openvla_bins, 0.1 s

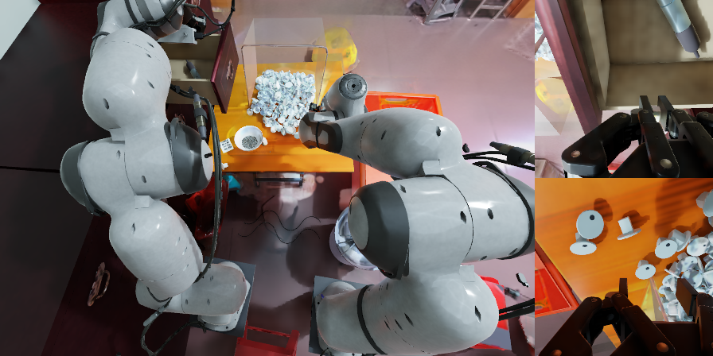R 218 -239 905, 3 -5 100, -96 -28 1, 58. L -239 -487 783, 14 -10 99, -99 -11 13, 16. Camera 845, -7 -38 -92

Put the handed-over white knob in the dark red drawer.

128 128 128 128 128 128 167 129 132 142 123 128 129 0
